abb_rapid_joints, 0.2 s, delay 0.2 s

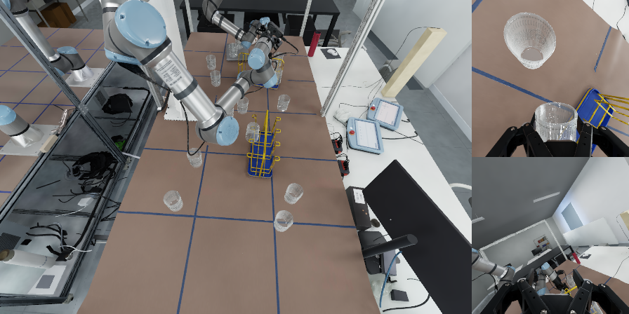R joints 46 -43 87 2 105 61, 548 41 522, 31 95 3, 83 -25 -50, 88. L joints -60 -104 -77 -137 -130 -79, 597 504 69, 16 -21 -97, 41 -88 25, 79. Camera 403 -1122 1004, -2 57 -82, 100 5 1
T_ROB_R: MoveAbsJ [46.4,-43.0,86.7,1.9,105.0,61.5], vmax, fine, tool0;
T_ROB_R: g_MoveTo 87.8;
T_ROB_L: MoveAbsJ [-60.2,-104.2,-76.6,-137.0,-129.8,-79.0], vmax, fine, tool0;
T_ROB_L: g_MoveTo 78.7;

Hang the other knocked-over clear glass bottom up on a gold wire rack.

T_ROB_L: MoveAbsJ [-69.9,-103.3,-93.2,-114.8,-136.6,-69.6], vmax, fine, tool0;
T_ROB_L: g_MoveTo 39.8;
